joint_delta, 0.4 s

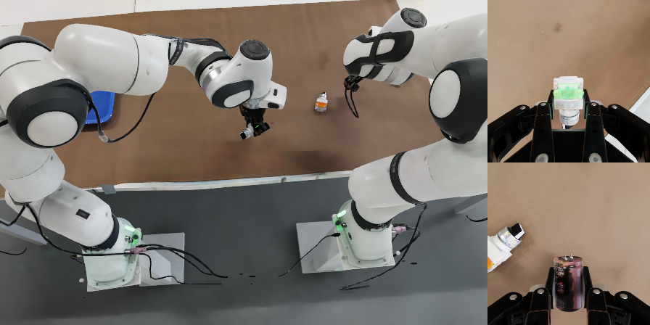R joints 7 -17 -13 -158 12 154 -49, 431 -429 71, 21 13 -97, 54 -84 0, 29. L joints -31 11 -34 -123 9 132 -5, 280 -75 69, -1 1 -100, -88 -48 0, 38. Camera -272 -23 967, 43 -1 -90, -7 -100 -2

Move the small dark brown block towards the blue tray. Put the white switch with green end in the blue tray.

R554499549513508482506471 L557405509399433531607462
